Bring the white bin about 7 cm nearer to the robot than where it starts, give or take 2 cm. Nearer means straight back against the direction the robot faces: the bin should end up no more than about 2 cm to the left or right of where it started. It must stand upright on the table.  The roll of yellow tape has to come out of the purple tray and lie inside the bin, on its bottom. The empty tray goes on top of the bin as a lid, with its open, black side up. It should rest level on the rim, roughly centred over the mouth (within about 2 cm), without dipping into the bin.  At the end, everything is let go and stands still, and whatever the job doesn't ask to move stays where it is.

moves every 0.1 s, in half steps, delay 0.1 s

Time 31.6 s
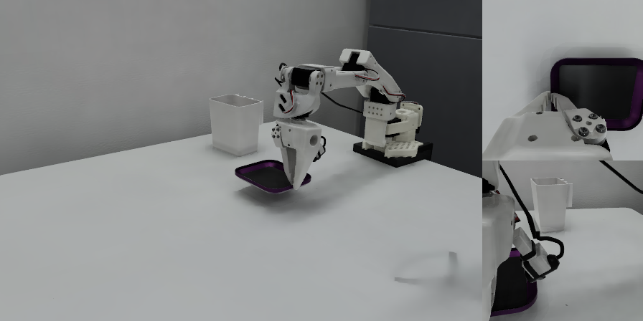C521 R519579429493599493561499420002

R496488495495500504499
R497490497
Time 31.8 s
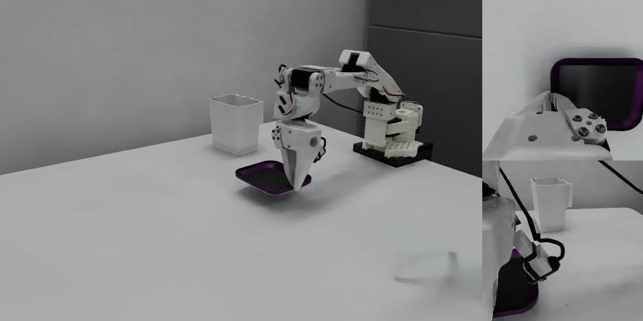C521 R519579429493599493561499420002

R497490497
R497496499
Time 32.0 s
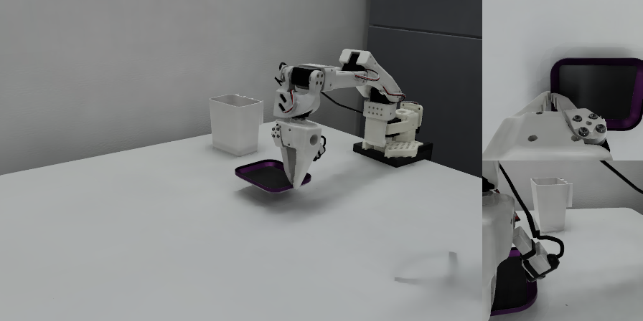C521 R519579428492599492561498420002

R497496499
hold
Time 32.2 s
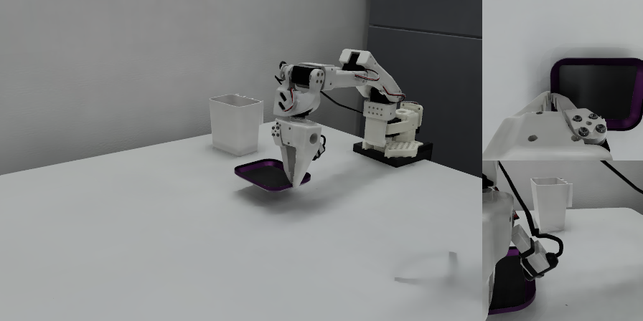C521 R519578428491599491561498421002

hold
hold
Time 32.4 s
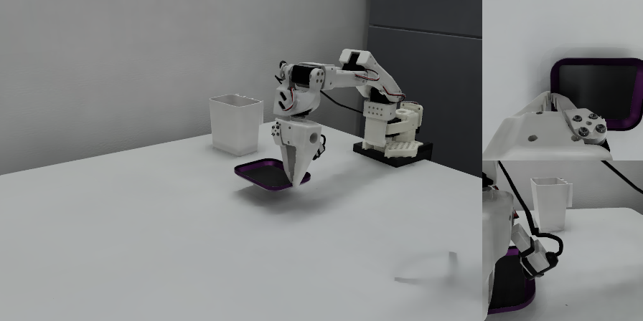C521 R519578428491599491561498421002

R491472533498494505499
R484442566496486512499
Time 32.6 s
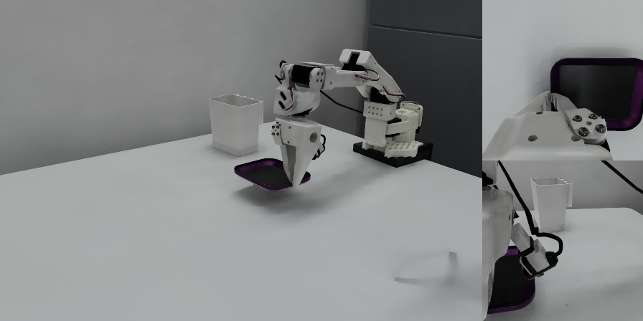C521 R519577429491599491562498421002

R478426583496486517499
R476430584497492516499
